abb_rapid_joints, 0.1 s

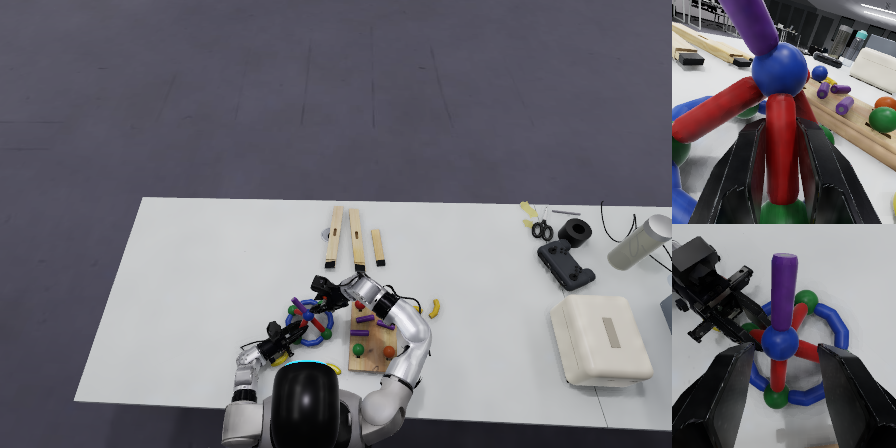R joints -79 -45 66 11 72 54 35, 310 6 130, 4 66 -75, 92 -32 -23, 37. L joints 5 10 0 5 -20 5 -58, 277 42 52, 56 -83 0, -78 -53 33, 17. Camera -103 -45 1184, 54 -1 -84, -1 -100 0
T_ROB_R: MoveAbsJ [-79.4,-44.6,66.2,11.0,72.5,53.6,34.6], vmax, fine, tool0;
T_ROB_R: g_MoveTo 36.6;
T_ROB_L: MoveAbsJ [5.0,9.9,-0.2,4.9,-19.6,5.5,-57.7], vmax, fine, tool0;
T_ROB_L: g_MoveTo 16.9;

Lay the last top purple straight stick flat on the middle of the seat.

T_ROB_R: MoveAbsJ [-74.1,-40.6,59.4,13.0,73.2,51.4,30.8], vmax, fine, tool0;
T_ROB_R: g_MoveTo 37.6;
T_ROB_L: g_MoveTo 0.0;
